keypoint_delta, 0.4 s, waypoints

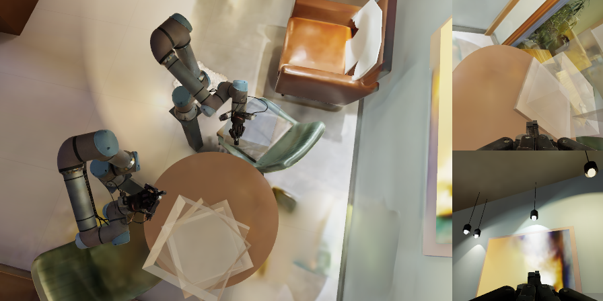R -263 1229 197, 87 -46 19, 20 -3 -98, 1. L 54 1480 506, -6 60 -80, -56 -68 -47, 0. Camera 1799, 0 95 30, 100 0 0

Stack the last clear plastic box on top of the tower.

R523566554473514566475502578 L510537568523505502517507506
